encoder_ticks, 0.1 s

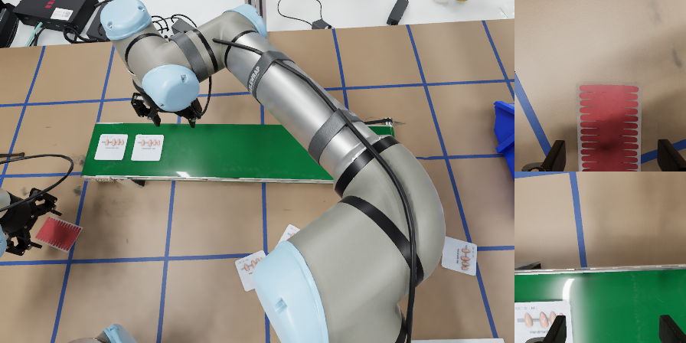R joints 125 -38 43 -96 -91 40, 612 202 130, 0 0 -100, -10 -100 0, 83. L joints -50 -95 -134 -42 90 -29, 384 524 42, 0 0 -100, 93 -36 0, 79. Camera 173 -22 811, 41 4 -91, -2 -100 -5
3467,1619,2539,957,1016,2504,83,1483,972,523,1565,3068,1721,79

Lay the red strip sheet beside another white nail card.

3460,1609,2557,949,1017,2498,83,1483,972,523,1565,3068,1721,79
